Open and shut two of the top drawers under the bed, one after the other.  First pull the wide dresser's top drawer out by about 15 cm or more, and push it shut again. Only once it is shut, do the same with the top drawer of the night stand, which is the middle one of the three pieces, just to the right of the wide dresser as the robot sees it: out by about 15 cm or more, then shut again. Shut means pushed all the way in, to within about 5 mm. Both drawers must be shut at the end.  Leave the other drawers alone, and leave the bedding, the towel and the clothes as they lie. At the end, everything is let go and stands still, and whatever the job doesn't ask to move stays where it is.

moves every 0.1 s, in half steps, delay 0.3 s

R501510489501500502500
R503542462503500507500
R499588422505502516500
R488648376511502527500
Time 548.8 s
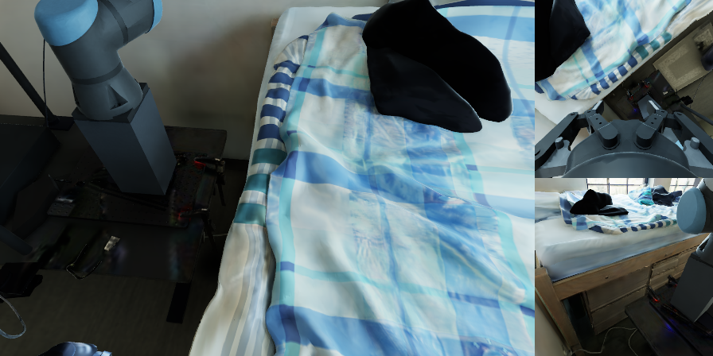C552 R486543398504600500428502430085

R463704338519502536500
R461676365519502531500
R428708355526502533500
R389736358536504535500
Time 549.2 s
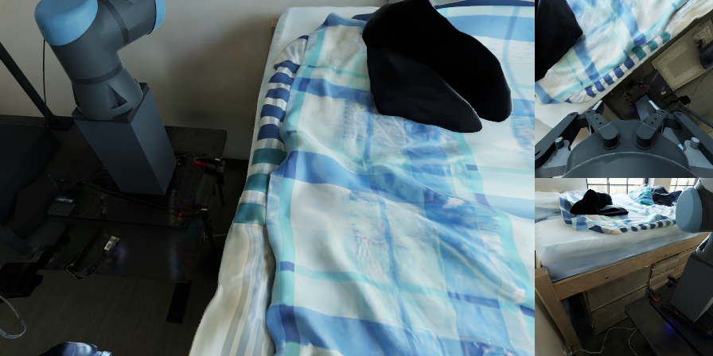C552 R486554388497600502428499431085

R401694389531502526500
R365718401540504527500
R390660437533502519500
R357682453542504518500
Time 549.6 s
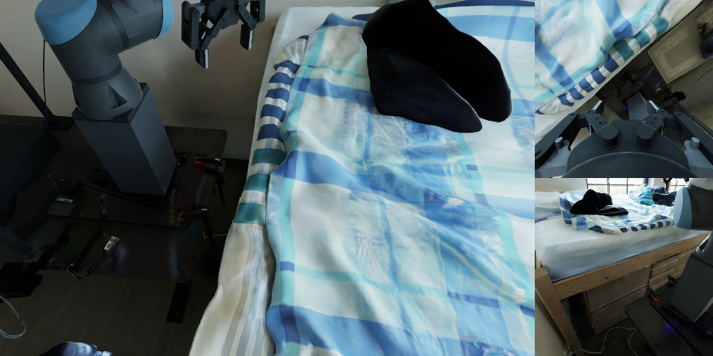C552 R478579369483598513427496431085

R332696478551504516500
R359658493544504511500
R346662518549504507500
R348648547552506502500
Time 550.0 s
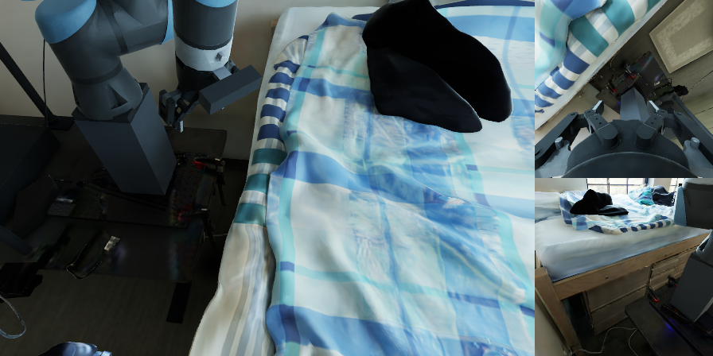C552 R463600360475593528427501432085

R355636565553506496500
R373614576549506494500
R404584569539506492500
R438552554526504494500
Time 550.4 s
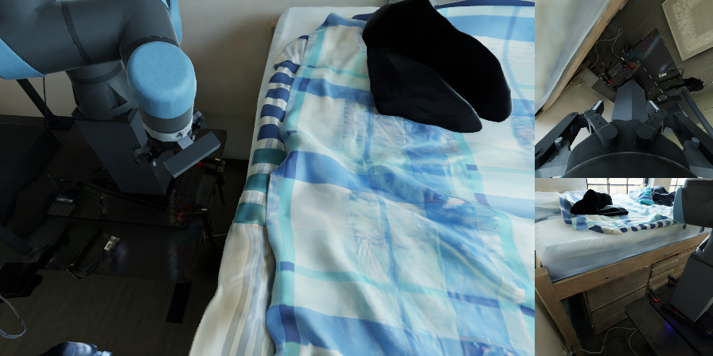C552 R443622363474583549425514435085

R463530537517502496500
R480516523509502498500
R490508516
R496504511
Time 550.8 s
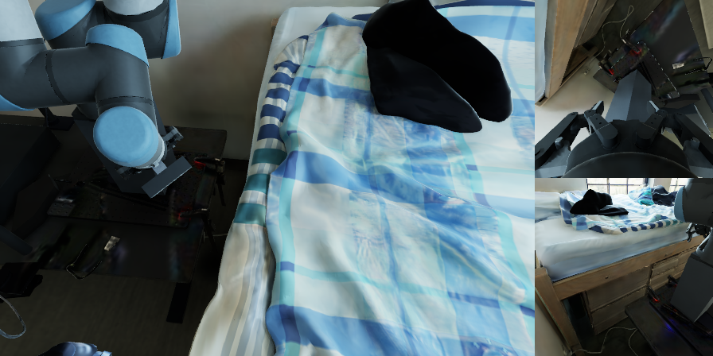C552 R434629368477577559424524439085

R497502510
R498502507
R499500506
hold
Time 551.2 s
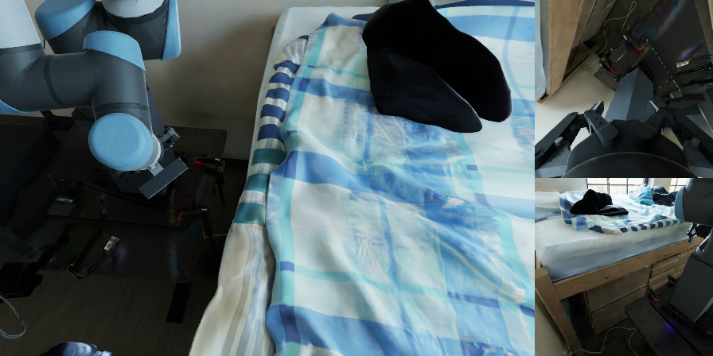C552 R433630370478577560424525440085

hold
hold
hold
R502502493502500499500
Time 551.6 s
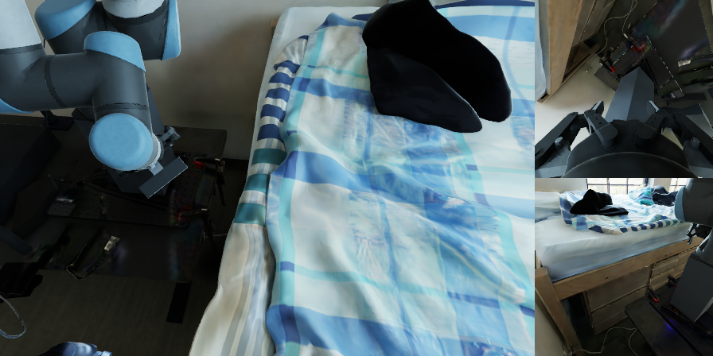C552 R433630370478576561424526440085

R512510480503500495500
R525524457507500487500
R542542431513502477500
R559566404515502468500
R573592380519504459500
R584620361520506451500
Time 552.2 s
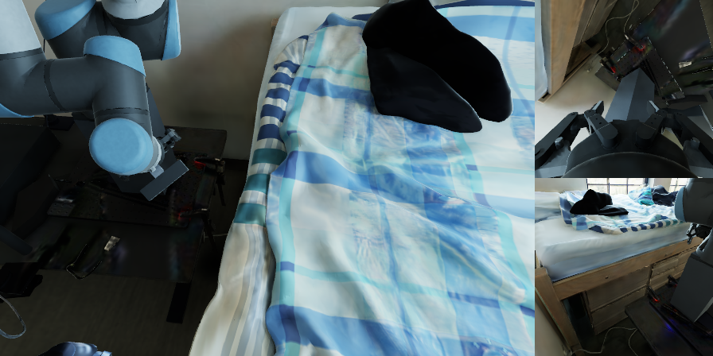C552 R435632368480575563425529441085

R591650351522508444500
R594680345520510438500
R573648380515508452500
R573668386513510449500
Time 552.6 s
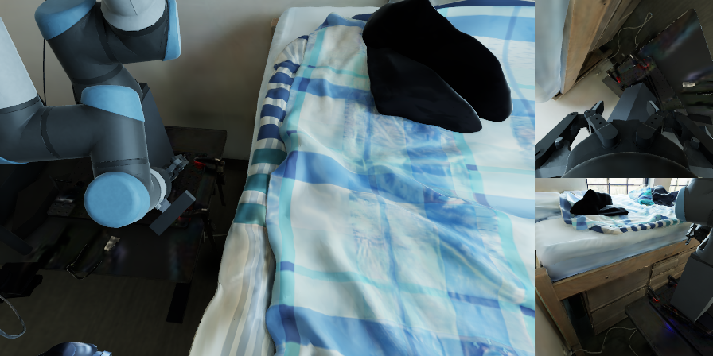C552 R443643354494572569431547445085

R572688394512512447500
R575716399509514441500
R558678423507512454500
R557692434505512452500
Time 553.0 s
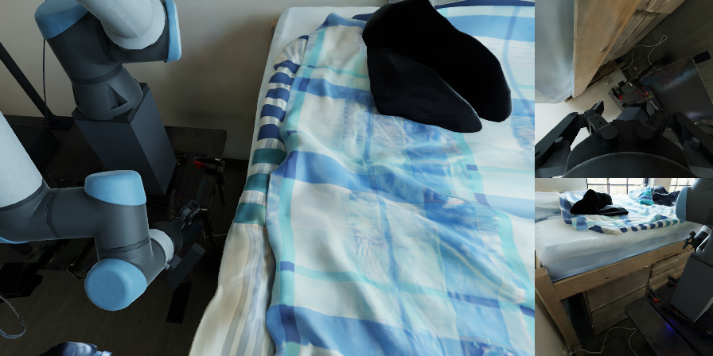C552 R453662339512566574441565452085

R556696448504514453500
R556708458503516452500
R552708469500516452500
R546692481499516457500
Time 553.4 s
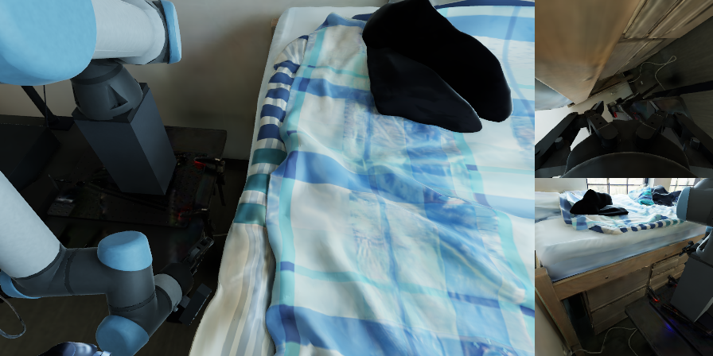C552 R461689329531558575455579458085

R538662490498514463500
R527620496499510473500
R519578498499508483500
R510546497498504491500
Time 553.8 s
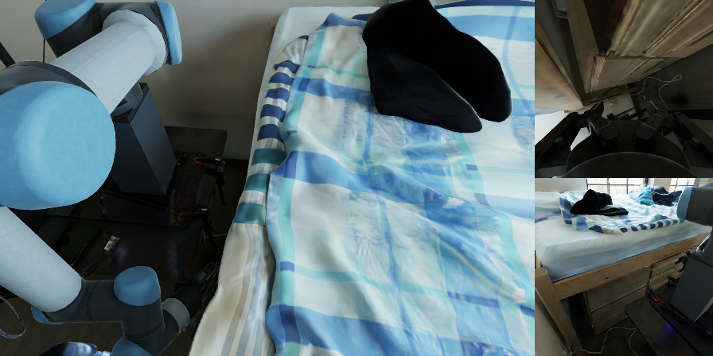C552 R467711326546551573468586460085

R506524498
R503514498
R500508497
R500506497
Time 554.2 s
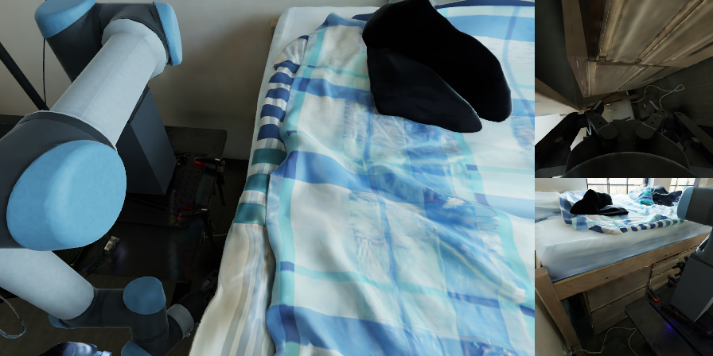C552 R469718327550548572471587461085

R500504497
hold
hold
hold
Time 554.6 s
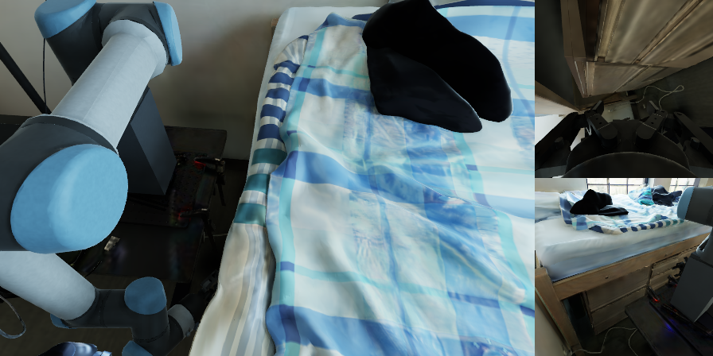C552 R469719326550549572472587460085

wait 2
R505500503500502500500
R520508512498506501500
R544516526498514504500
R569522545497522505500
R594524563495528507500
R613520581495534507500
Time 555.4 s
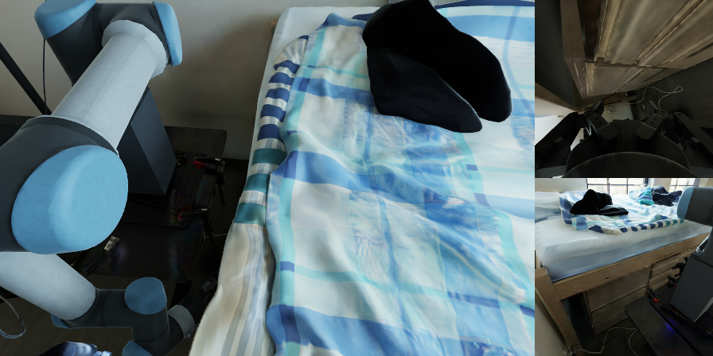C552 R470720326551549570471587460085

R622510595497538505500
R625494605498540501500
R620478612502540499500
R611464613503536495500
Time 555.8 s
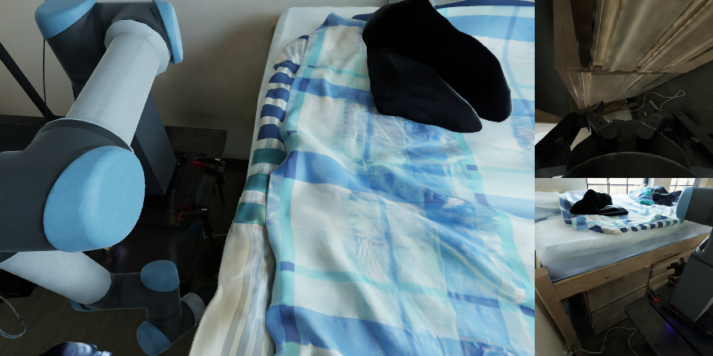C552 R483723335559553561463585462085

R596454608507532492500
R578452594507526492500
R556458573507518492500
R536470551505512493500
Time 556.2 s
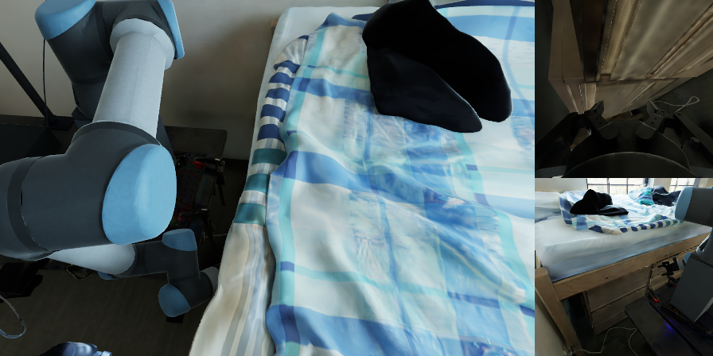C552 R496721345568552552459585468085

R519480533503506498500
R509488521
R504494515
R503496510
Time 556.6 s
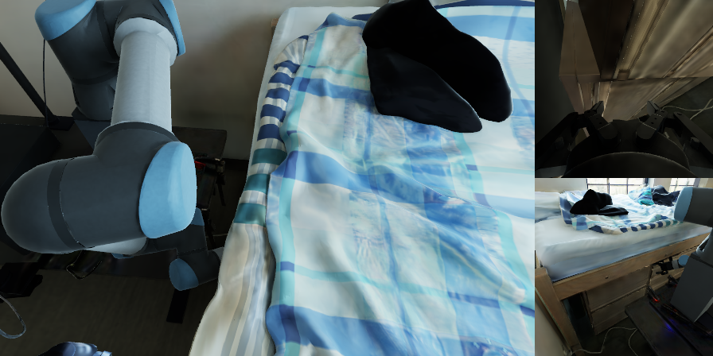C552 R502716353573549547459587473085

R502498509
R501498507
R501500504
hold
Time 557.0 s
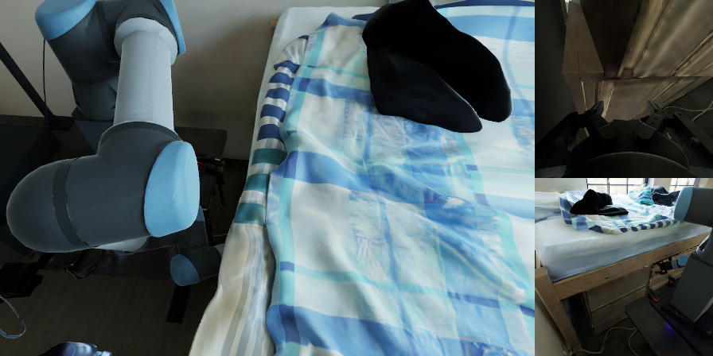C552 R503716354573549547459587473085

hold
hold
hold
R506500498500500500461
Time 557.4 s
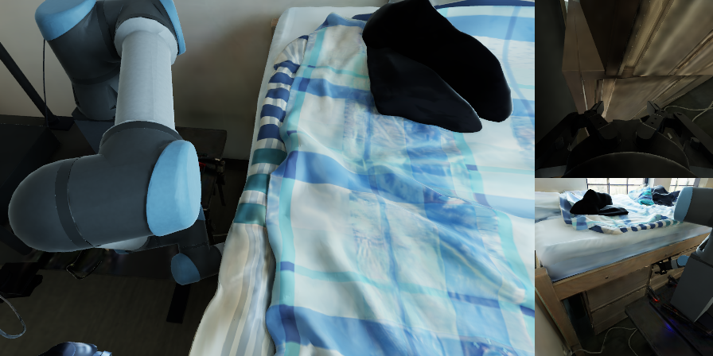C552 R503716355573549547459587474085

R512500496500500500461
R515500496500500500461
R518500493
R519500495499500498468
R521500494499500498482
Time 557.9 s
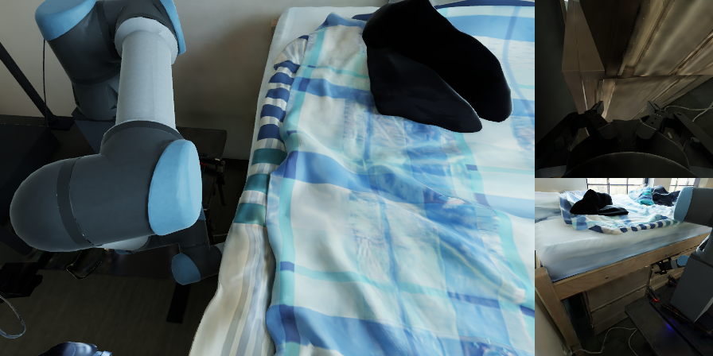C552 R503716355573549547459587474078

R519500495
R518500493
R513500494
R513502494
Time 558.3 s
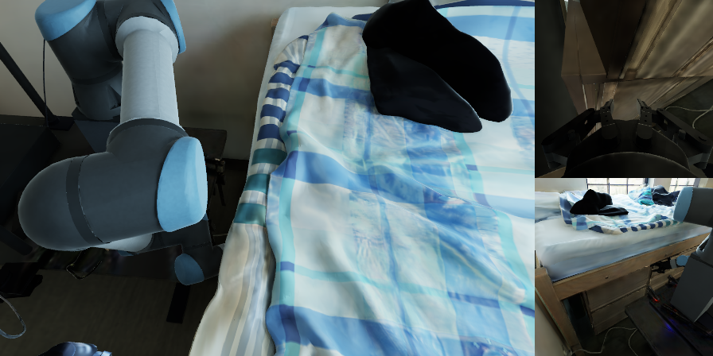C552 R506715355573549548459587474046

R512502496
R512502496
R512502496
R511502494
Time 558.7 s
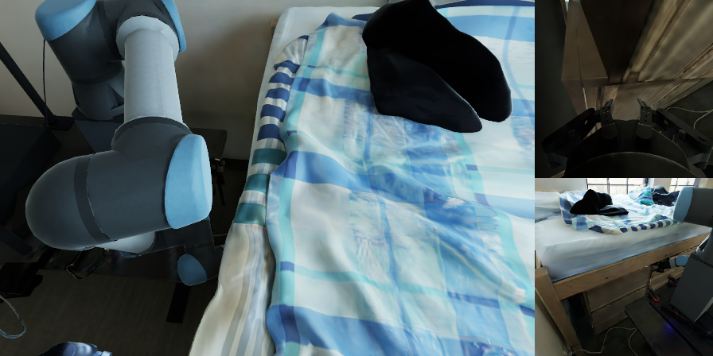C552 R507716355573549548459587474046

R511502494
R509502495
R507502497
R506504495
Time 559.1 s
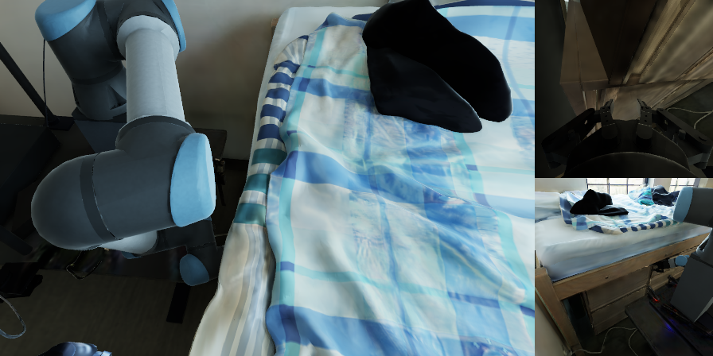C552 R508716354573549548459587474046

R506506495
R505506496
R505506496
R505506496
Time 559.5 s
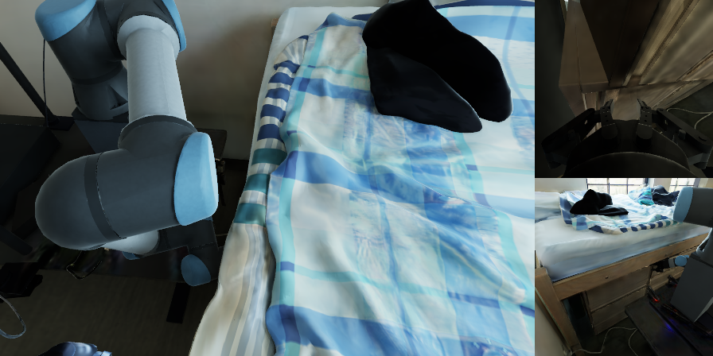C552 R509716354573549548459587474046

R503506495
R502506496
R502506496
R500504497
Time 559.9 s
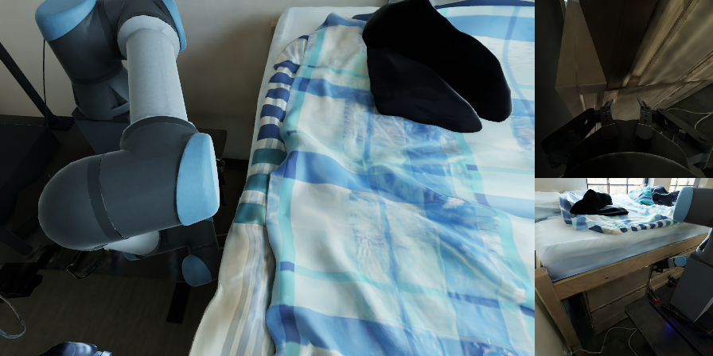C552 R510717354573549548459587474046

R500504497
R500502497
R500502497
R500502497
R500504497
R500504497
R500502497
R499504498
R497504500500500503500
R492504499500498503500
R486506501500494503500
R473504501500490503500
R463504502500484503500
R454504503500480503500
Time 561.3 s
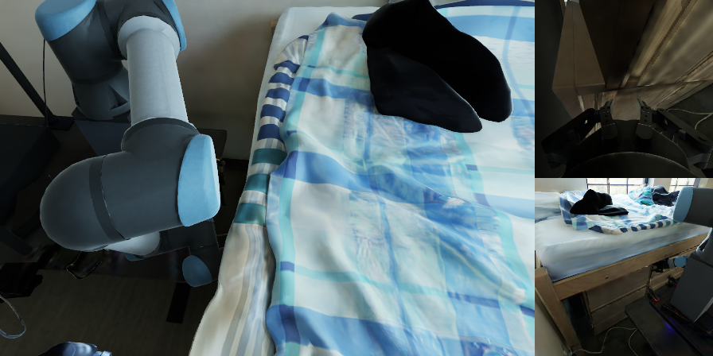C552 R509717354573548548459588474046

R448504503500478503500
R451504503498480501500
R450504504498480501500
R448502503498478501500
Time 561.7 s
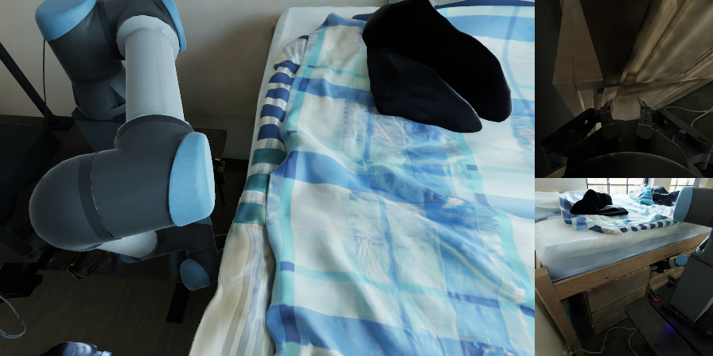C552 R506717354570548552461588472046

R446502502498478501500
R443502502500476503500
R443502502500476503500
R453502502500480503500
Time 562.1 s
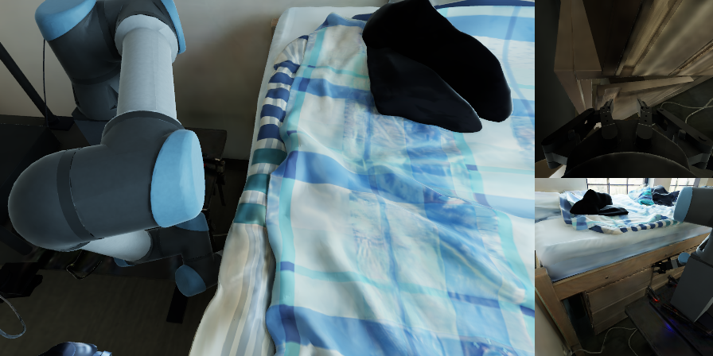C552 R501717355566548557463588468046

R453502502498478501500
R452502500498478501500
R449502500498478501500
R446502500498476501500
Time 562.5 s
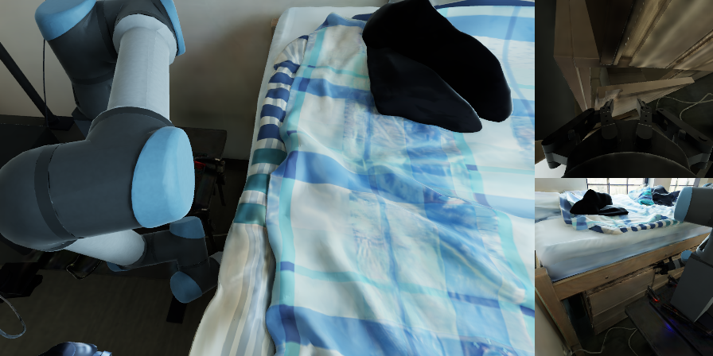C552 R495717355561548563466587466046

R443502499500476500500
R453502499500480500500
R453502499498480501500
R453502499498480501500
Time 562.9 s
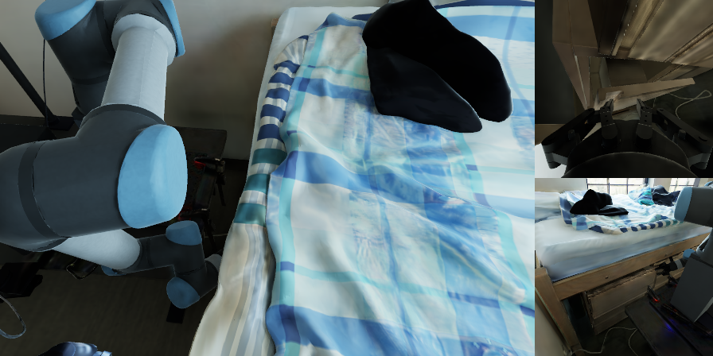C552 R490717356555549568469587463046

R452502497498478501500
R452502497498478501500
R453502496498480501500
R456502497498480501500
